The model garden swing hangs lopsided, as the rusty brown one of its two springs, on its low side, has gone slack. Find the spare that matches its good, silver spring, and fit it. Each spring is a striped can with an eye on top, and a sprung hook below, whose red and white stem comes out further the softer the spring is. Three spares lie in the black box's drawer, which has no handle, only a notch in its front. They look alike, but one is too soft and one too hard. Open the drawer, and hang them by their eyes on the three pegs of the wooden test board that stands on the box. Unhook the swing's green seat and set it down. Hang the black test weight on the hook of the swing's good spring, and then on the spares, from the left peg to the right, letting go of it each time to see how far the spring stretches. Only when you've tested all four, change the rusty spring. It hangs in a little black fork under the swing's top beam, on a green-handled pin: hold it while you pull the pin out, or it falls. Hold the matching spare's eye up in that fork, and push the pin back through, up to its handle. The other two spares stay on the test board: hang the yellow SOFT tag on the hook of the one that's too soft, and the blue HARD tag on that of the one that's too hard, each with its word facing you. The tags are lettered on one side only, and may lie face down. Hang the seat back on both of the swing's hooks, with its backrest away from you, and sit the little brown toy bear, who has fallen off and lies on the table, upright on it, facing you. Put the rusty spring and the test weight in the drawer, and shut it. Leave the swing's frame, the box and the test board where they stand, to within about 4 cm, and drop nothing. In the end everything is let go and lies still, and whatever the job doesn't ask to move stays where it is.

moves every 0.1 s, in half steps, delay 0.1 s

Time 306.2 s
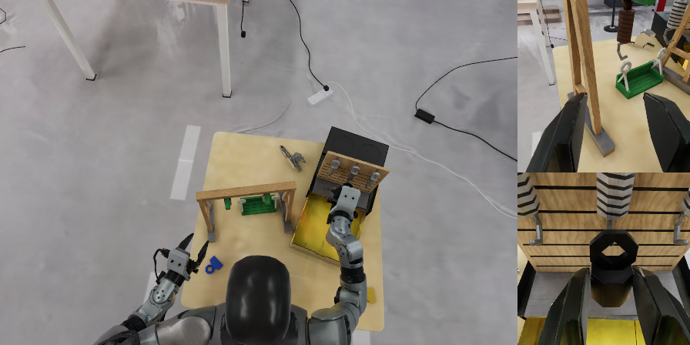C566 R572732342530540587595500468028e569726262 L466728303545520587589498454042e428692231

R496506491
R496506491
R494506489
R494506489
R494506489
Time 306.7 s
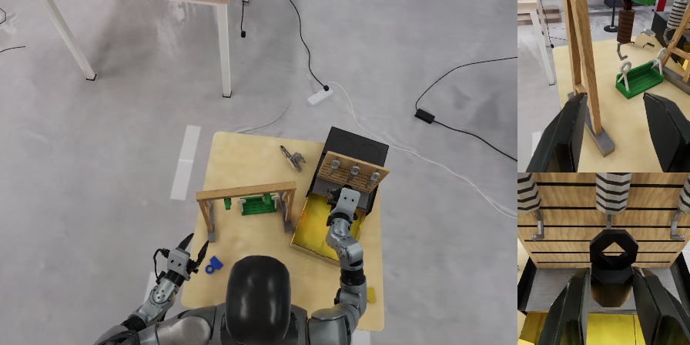C566 R571732341530540587595500468028e569727261 L466728303545520587589498454042e428692231

R496504489
R496506489
R496506489
R497506493
R497506494
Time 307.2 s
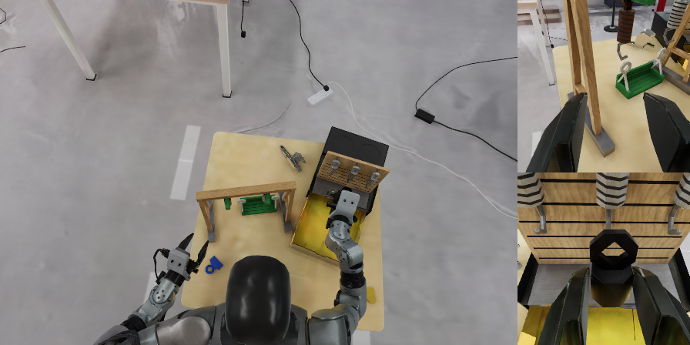C566 R571731339530540587595500468028e569727260 L466728303545520587589498454042e428692231

R497508496
R497508496
R497508496
R497508496
R497508496
R497508496
R497508496
R500504498
hold
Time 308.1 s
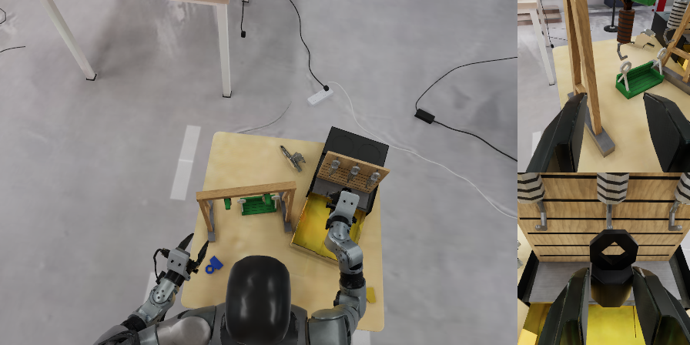C566 R570732338530540587595500468028e568728259 L466728303545520587589498454042e428692231

hold
R508504499502498500490
R516506499506498497490
R527504501511500496490
R531500504513502493490
R531500504513502493490
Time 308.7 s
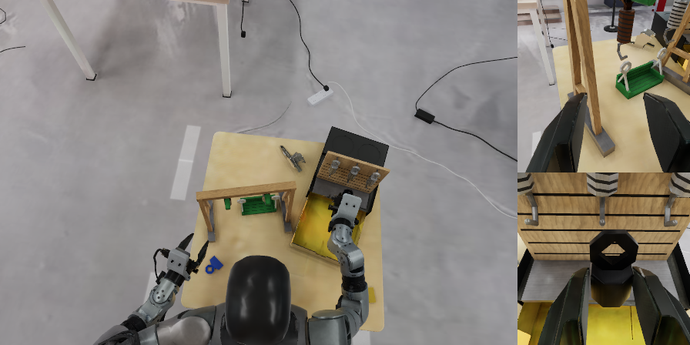C566 R573734338529537588595501469028e570728256 L466728303545520587589498454042e428692231

R529500503511502494490
R529500501511502494490
R521498502507500497490
R521498502507500497490
R520498500507502495490
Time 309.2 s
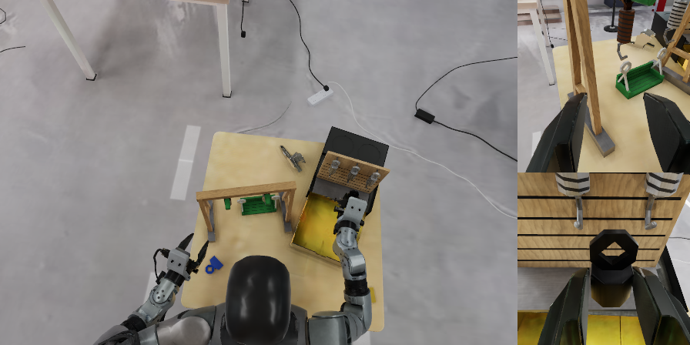C566 R577734338529531591595501469028e571728252 L466728303545520587589498454042e428692231

R524500499507502495490
R520498500507502495490
R518500501507502495490
R518498501507502495490
R516500501505500495490
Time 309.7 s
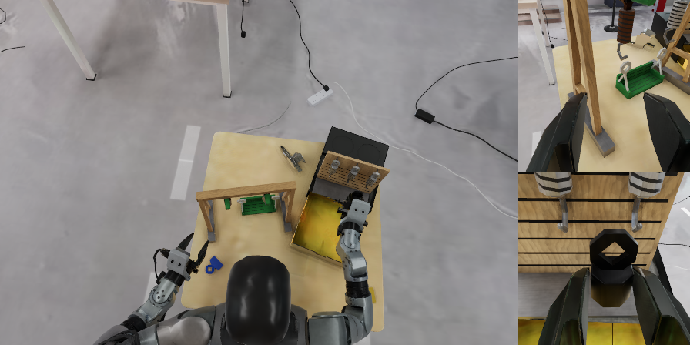C566 R580735338530526592595501469028e571728250 L466728303545520587589498454042e428692231

R514500499506500497490
R514500499506502497490
R514498499505502495490
R514498499
R514500499504500497490
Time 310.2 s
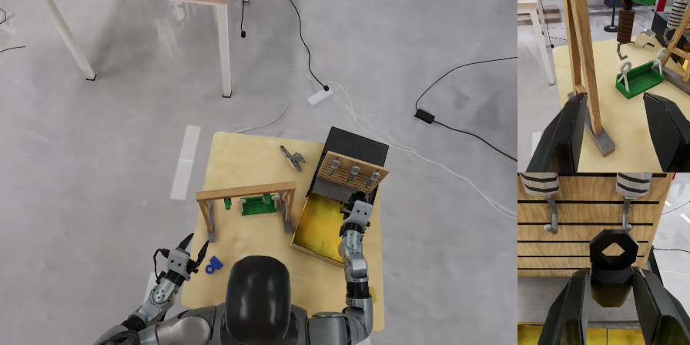C566 R582735338530523593595501469028e571728249 L466728303545520587589498454042e428692231

R514500499
R518498499505502495490
R518498499505502495490
R518498499505502495490
R514498499505502495490
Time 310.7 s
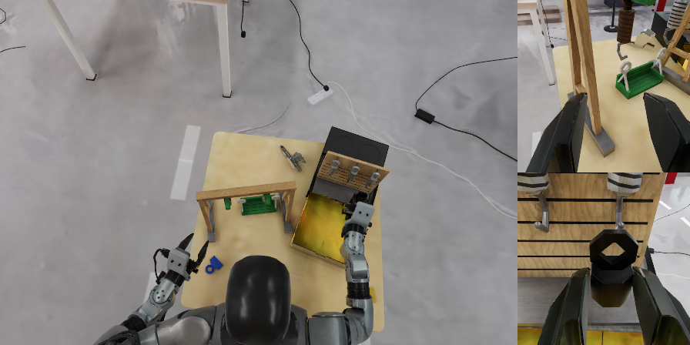C566 R584736338530520593595501469028e571728248 L466728303545520587589498454042e428692231

R512498498
R510498498
R506498499
R506498499
R506498499
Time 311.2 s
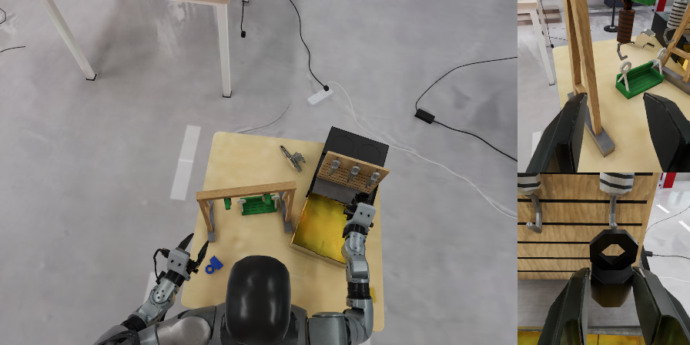C566 R585736338530519593595500469028e571728248 L466728303545520587589498454042e428692231

R506498499
R506498499
R504498499
R504498499
R504498499
R504498499
R504498499
R504498499
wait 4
R500500500496500503490
R500498500491500504490
R498498500481498508490
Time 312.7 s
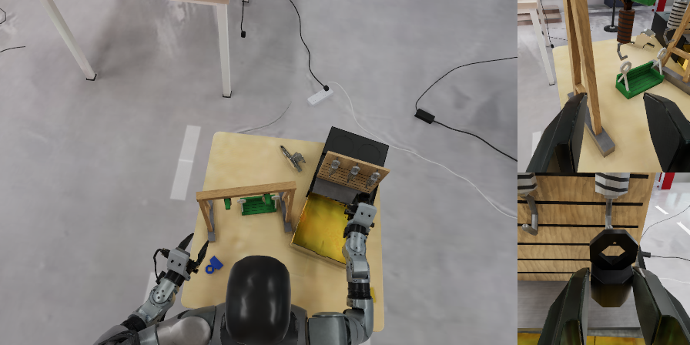C566 R586736338531519593595499468028e572728248 L466728303545520587589498454042e428692231

R494494503478498510490
R495496505476498511490
R495500505478498510490
R500502508485498509490
R500504510491498506490
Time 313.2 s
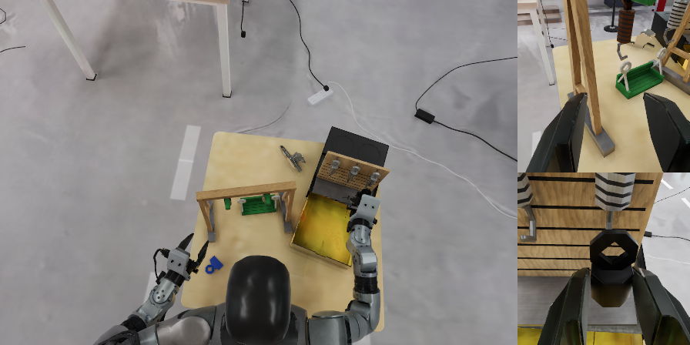C566 R586734339529534589595499469028e575725253 L466728303545520587589498454042e428692231

R501504508494500503490
R500502510
R500502510
R500504512
R500502510
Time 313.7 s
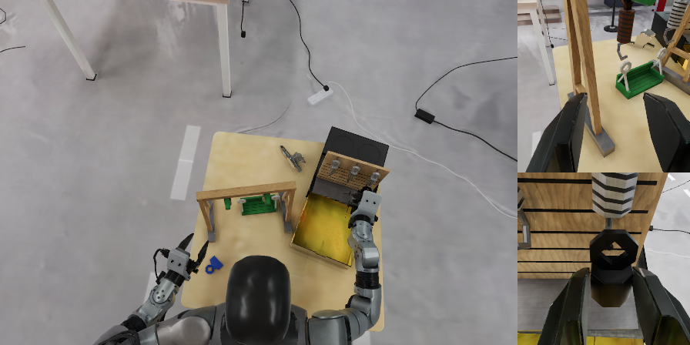C566 R587735341529538588595500469028e575724256 L466728303545520587589498454042e428692231

R500500512
R502500510
R500500510
R500502508
R500502508
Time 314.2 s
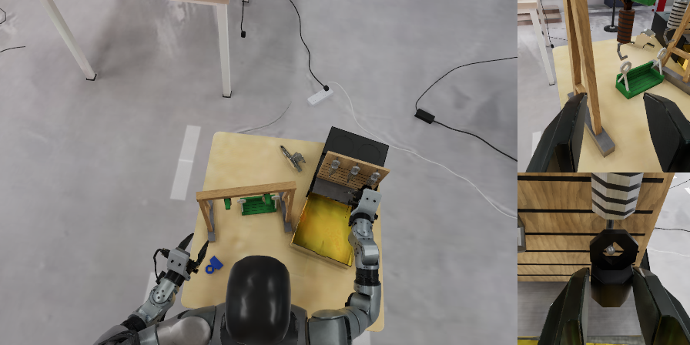C566 R588736343529538588595500469028e575723257 L466728303545520587589498454042e428692231

R500502508
R498502511
R498502509
R497504507
R495506507
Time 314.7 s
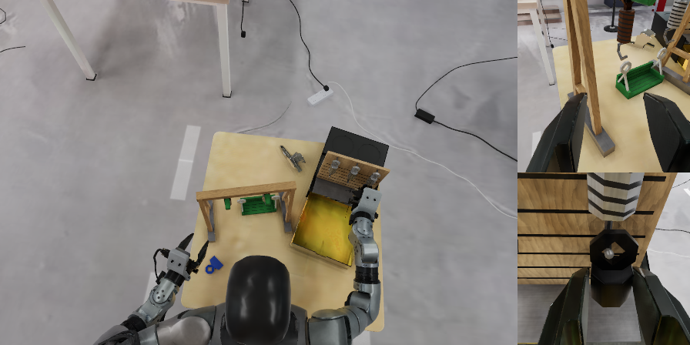C566 R588737344529538588595500469028e575723258 L466728303545520587589498454042e428692231

R495506505
R495504505
R494500503
R494500503
R494500503
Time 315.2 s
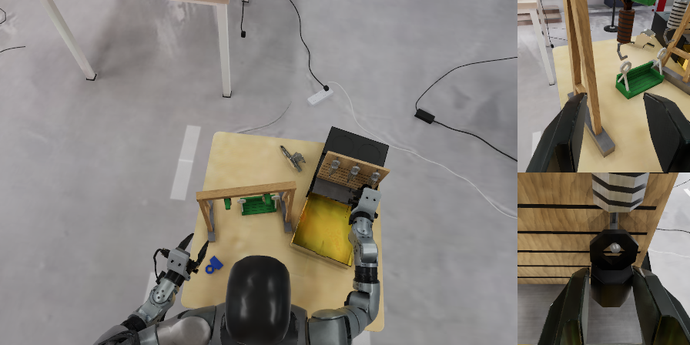C566 R588738344529538588595500469028e574723258 L466728303545520587589498454042e428692231

R494500503
R494500503
R494500503
R494500503
R496500503
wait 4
R498500500504500499490
R498502500506500499490
R500506500513500495490
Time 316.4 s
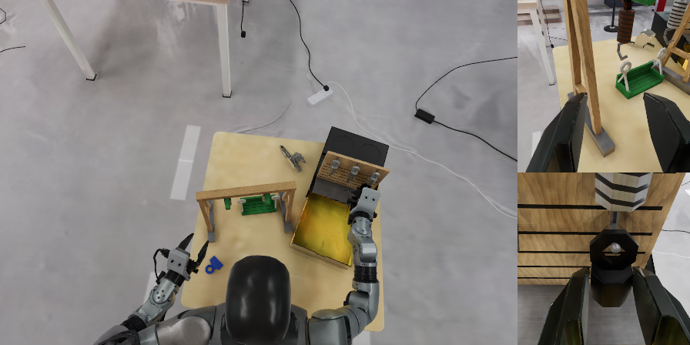C566 R588738345529537589595501469028e574724258 L466728303545520587589498454042e428692231

R502510502519498492490
R504512501523498492490
R504512501523500492490
R502512500517500493490
R502510500511500494490
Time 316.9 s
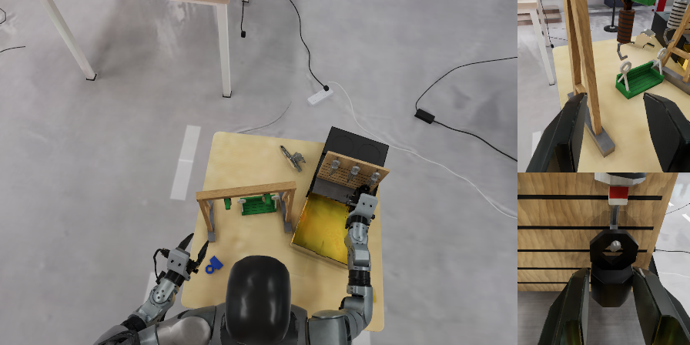C566 R588739345529521593595501470028e571727255 L466728303545520587589498454042e428692231

R502510498505500495490
R501510496
R499510496498500500515
R499510496496500501515
R499512496496500501512
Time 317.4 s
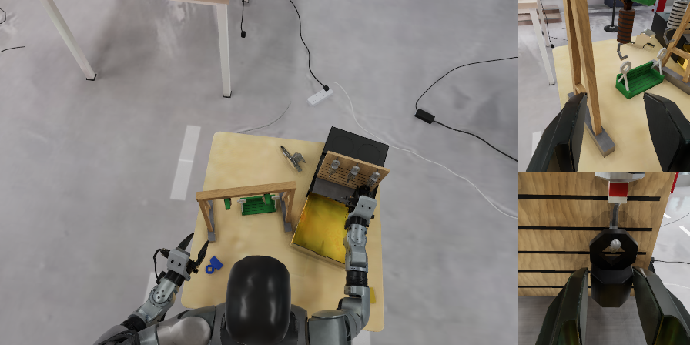C566 R588739346530515594595500470035e570728255 L466728303545520587589498454042e428692231

R499512496
R499512496
R499510496
R499510496
R497508493
R496508491
R496506489
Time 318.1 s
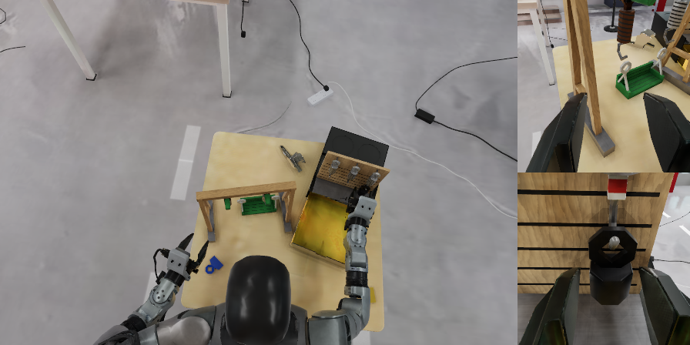C566 R588740345530516594595500470041e570728254 L466728303545520587589498454042e428692231

R496504489
R495504487
R496502489
R496502489
R499502492
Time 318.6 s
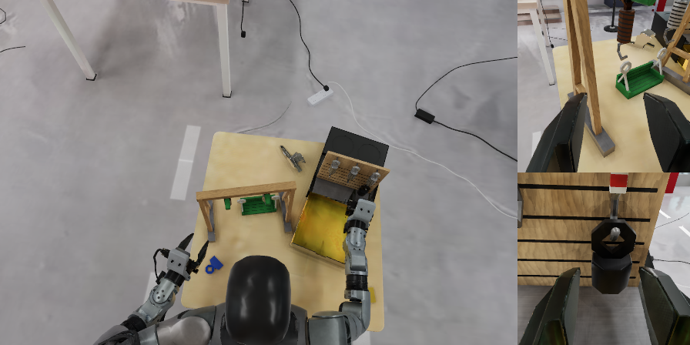C566 R587740343530516594595499470041e570729252 L466728303545520587589498454042e428692231

R499502492
R498504490
R500502488
R500502490
R500502490
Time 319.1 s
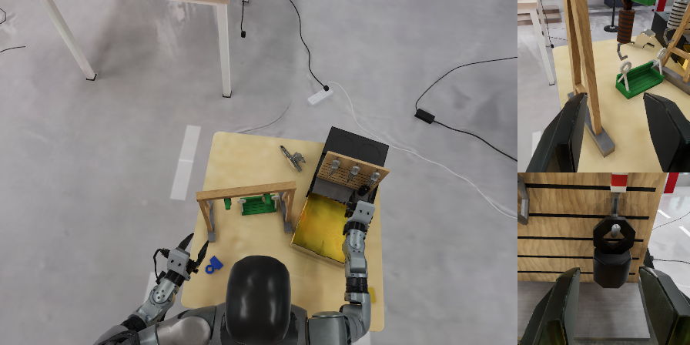C566 R587740342529516594595499470041e570729251 L466728303545520587589498454042e428692231

R500502490
R500502488
R500502488
R500502490
R501502494
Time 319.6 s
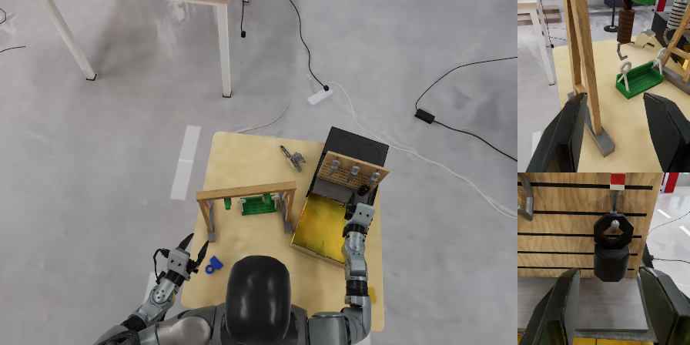C566 R586739340529516594595499470041e570729249 L466728303545520587589498454042e428692231

R501504496
R503504495
R503504495
R503504495
R503504495
R503504495
R502504498
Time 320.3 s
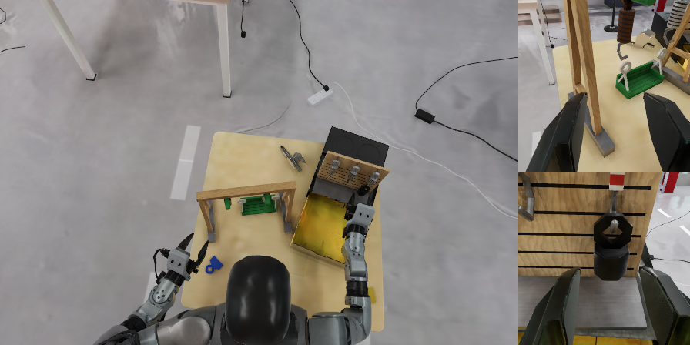C566 R586739340529516594595499470041e571729249 L466728303545520587589498454042e428692231

R502504498
R502504498
R502504498
R502504498
R502504498
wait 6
R503498504496500501500
R503496507494502503500
R505496513493504503500
R503494518491504506500
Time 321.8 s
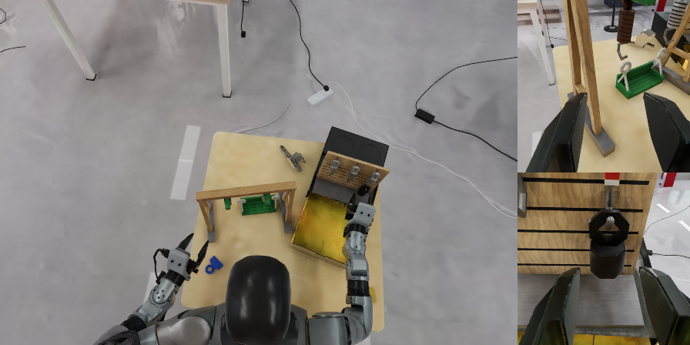C566 R587740340530520593595500469041e571728250 L465728303545520587589498454042e428692231

R505496513493502503500
R506504511494502503500
R506504511
R505502513
R503502514
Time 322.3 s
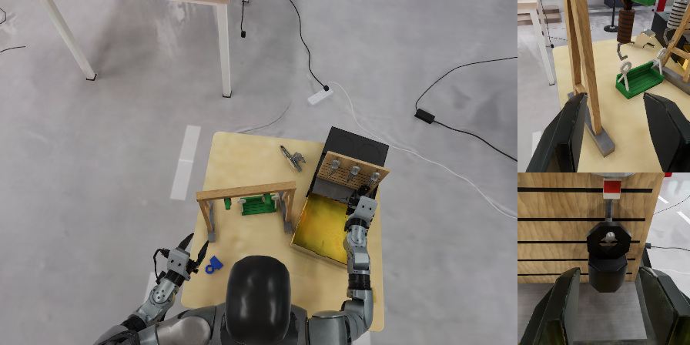C566 R588740343532524592594500467041e572727253 L465728303545520587589498454042e428692231

R503500514
R500500512
R500500510
R500498510
R498498509
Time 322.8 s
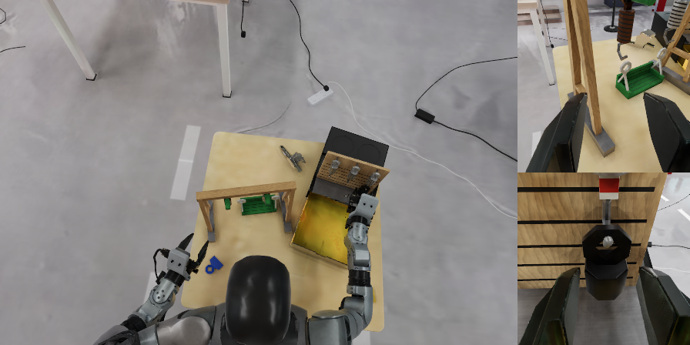C566 R589740345532525591594501467041e571727255 L465728303545520587589498454042e428692231

R497496505
R495496505500498498460
R495496505500498498460
R497496505500498498473
R496494503502498498473
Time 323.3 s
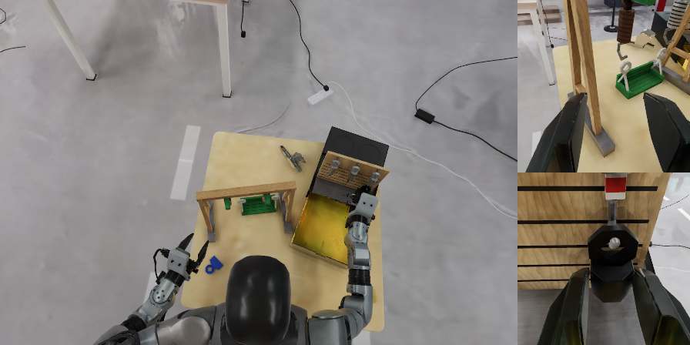C566 R589741345532525591594501467028e571727256 L465728303545520587589498454042e428692231

R496494503502498500473
R496492503
R496490503
R496488503494500501490
R498484500490500502490
R496484499483500505490
R496484499478498510490
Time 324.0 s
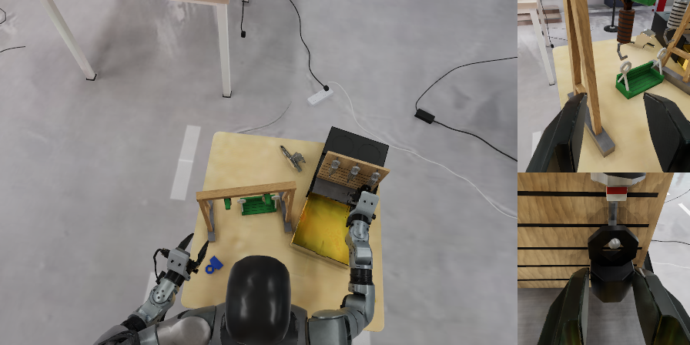C566 R589740345531531590594500467028e572725257 L465728303545520587589498454042e428692231

R494486499476498511490
R495488497478500510490
R495490497483500507490
R498490498489500506490
R498490502
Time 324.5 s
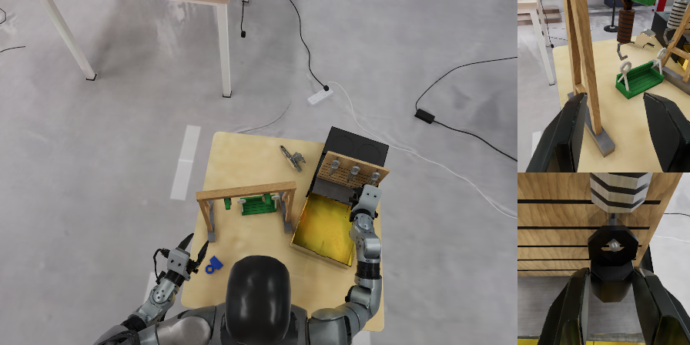C566 R588739344528548583595500467028e575721261 L465728303545520587589498454042e428692231

R499490504
R501490506
R501488506
R501488506
R501488506
R501488506
R501488506
R501488506
R501488506
R499490506
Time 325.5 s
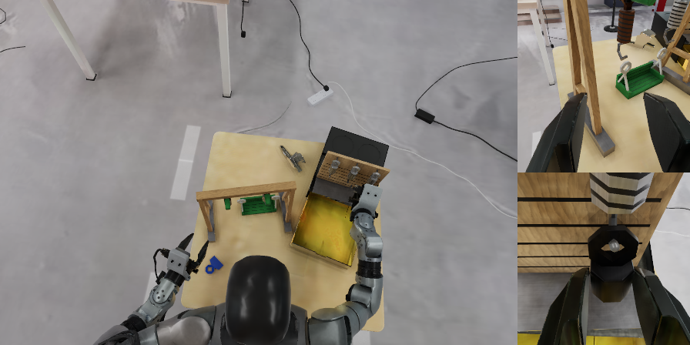C566 R588739343528550582595501467028e575721262 L465728303545520587589498454042e428692231

R501492504
R500494502
R500496502
R500496502
hold
R500496502
R500496502
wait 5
R498500498
R497500496502500502490
R495500493504500501490
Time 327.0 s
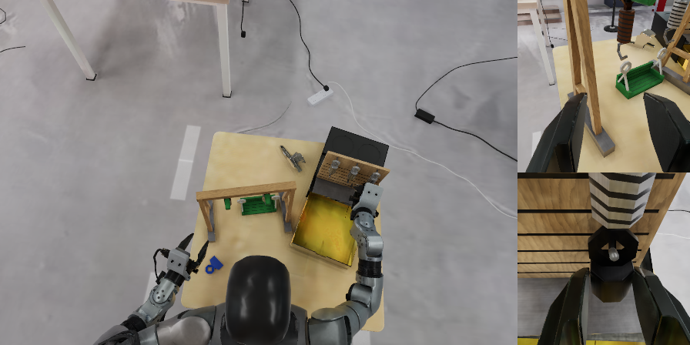C566 R588737344528549583594501467028e575720262 L465728303545520587589498454042e428692231

R494498491
R492498489504502501490
R492496489
R492496487
R491494485
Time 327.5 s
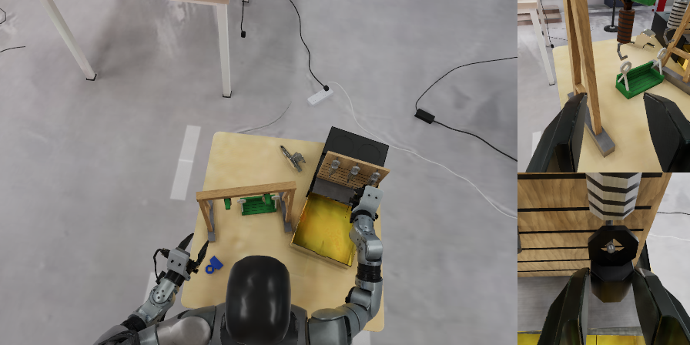C566 R588736342529546584594502466028e575722260 L465728303545520587589498454042e428692231

R491496483
R491498483
R491498483
R491500485
R491500485
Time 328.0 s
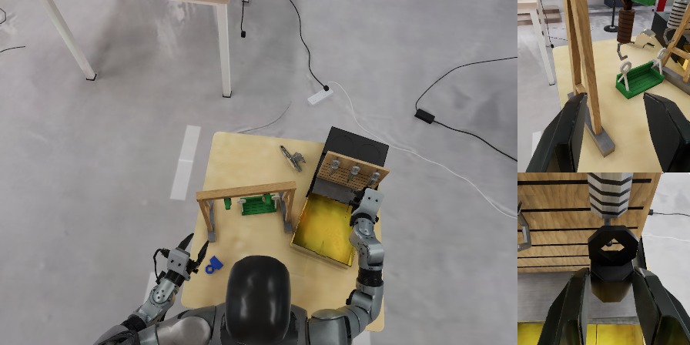C566 R587734339529546584594502466028e575722258 L465728303545520587589498454042e428692231

R492502487
R492504487
R492504487
R493506487
R494506491
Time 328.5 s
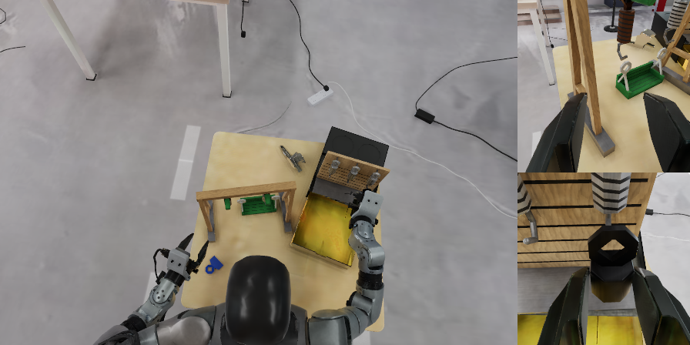C566 R586733337529546584594503466028e575723257 L465728303545520587589498454042e428692231

R494506491
R494508491
R494508489
R494508489
R494506489
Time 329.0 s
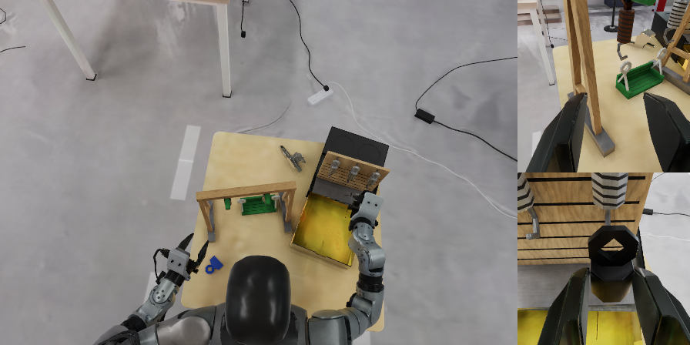C566 R585732336529546584594503466028e575723256 L465728303545520587589498454042e428692231

R494508489
R493508487
R493508487
R494508489
R495508493
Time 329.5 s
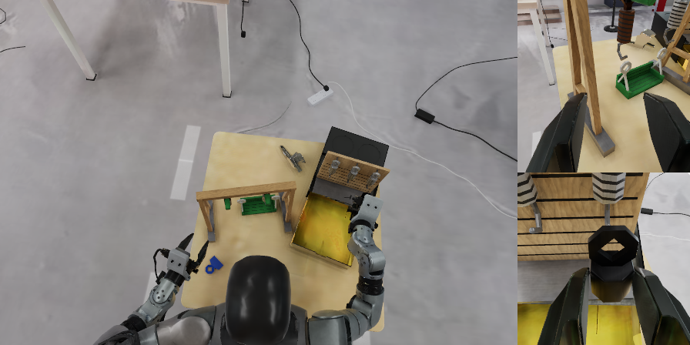C566 R585732334529545584594503466028e575724255 L465728303545520587589498454042e428692231

R495510495
R497510494
R497508496
R497508496
R497510496
R497508496
R497508496
R497508496
R497508496
R497508496
R497508496
R498506498
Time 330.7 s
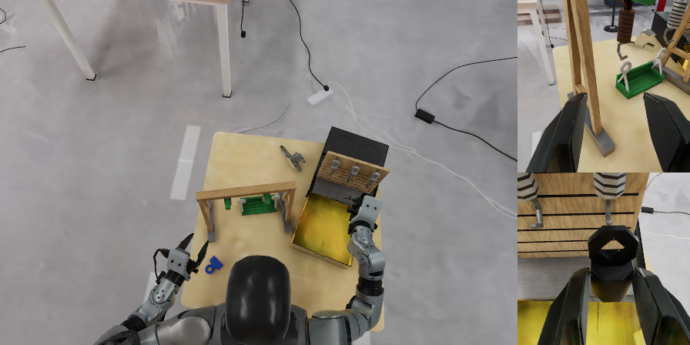C566 R584732334529546584594503466028e575724254 L465728303545520587589498454042e428692231

hold
hold
R492510500498494500490
R486516499498490500490
R480520500500484500490
R480518502502484498490
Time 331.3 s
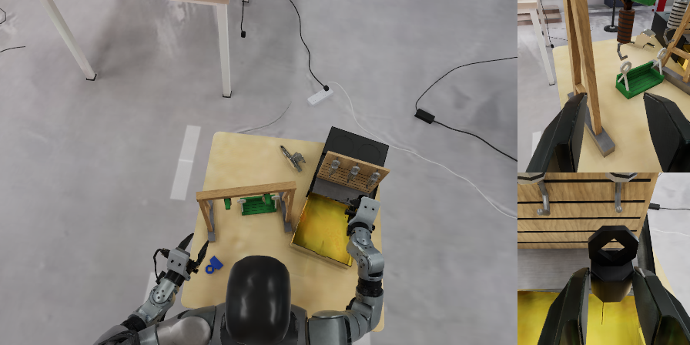C566 R582735333524548584595504470028e575724253 L465728303545520587589498454042e428692231

R478518502502482498490
R480516504502484498490
R480516502501482496490
R478516502499480496490
R478518500499478496490
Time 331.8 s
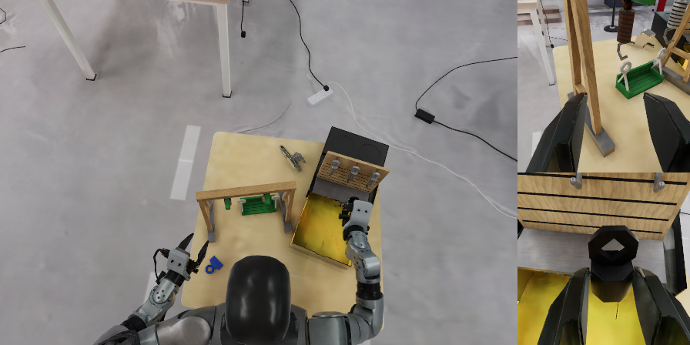C566 R576739333512548587599504484028e576724250 L465728303545520587589498454042e428692231

R478518500500480498490
R476516501500478498490
R474512501500476498490
R473512499500476498490
R479510498500482498490
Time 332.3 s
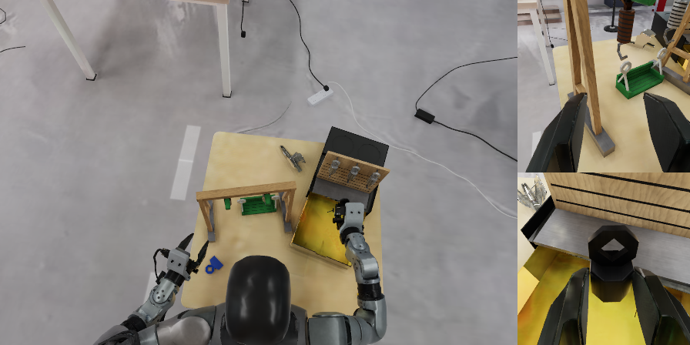C566 R570743332496548587600504502028e578723248 L465728303545520587589498454042e428692231

R482514499500482498490
R484518499499482496490
R482522499499482496490
R479522498499480496490
R487516498500486498490
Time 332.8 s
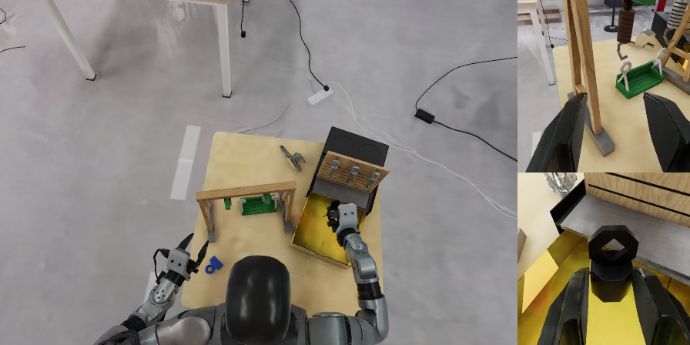C566 R564747332483549586598504517028e578722248 L465728303545520587589498454042e428692231

R492518500500488498490
R492524500500490498490
R489530498499488496490
R488526500499488496490
R486526501500488498490
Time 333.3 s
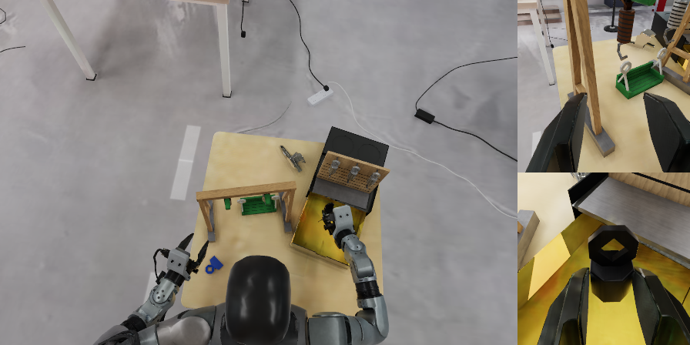C566 R560752331475550583596503527028e578722248 L465728303545520587589498454042e428692231

R488524500500488498490
R492516501502492500490
R494514503502494498490
R493514503502494500490
R493516503500494498490
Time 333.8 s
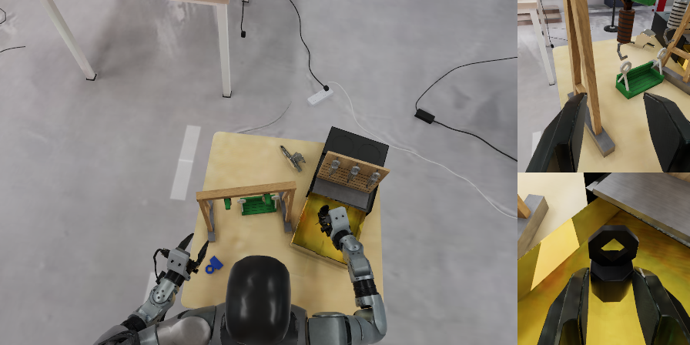C566 R558756330469551581594503534028e577723249 L465728303545520587589498454042e428692231

R494516503500494498490
R494514503
R494514503502496500490
R494512503
R496510503502496500490
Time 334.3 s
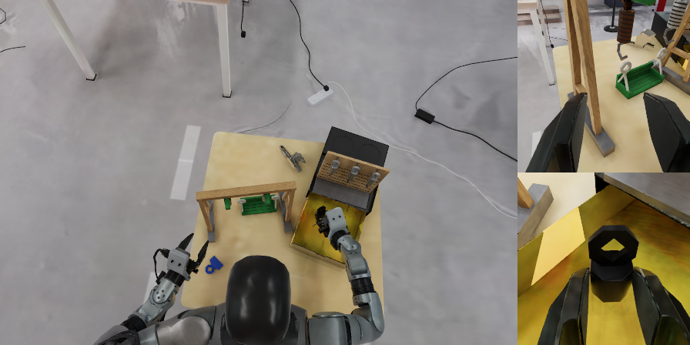C566 R556760331467551579593503537028e576724250 L465728303545520587589498454042e428692231

R496506503
R497506505
R497506505
R499506504500498498490
R499506504
